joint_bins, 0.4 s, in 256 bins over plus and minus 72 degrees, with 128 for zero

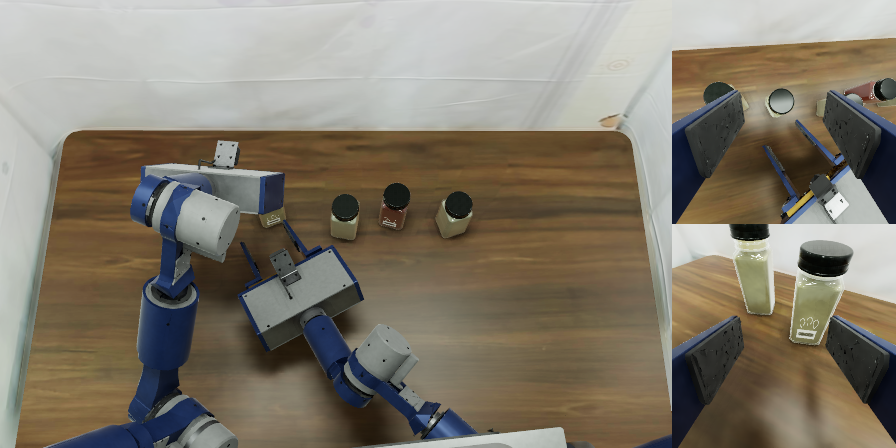R joints -100 114 48 -81 -56 34 36, 426 104 66, 82 33 -47, 39 -92 2, 64. L joints -107 -121 125 -110 19 113 -15, 474 116 200, 40 -25 -88, -25 -95 16, 61. Camera 64 37 1205, 32 -3 -95, -10 -99 0

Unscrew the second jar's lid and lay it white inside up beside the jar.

125 132 129 133 107 126 146 191 118 127 124 148 124 130 129 182
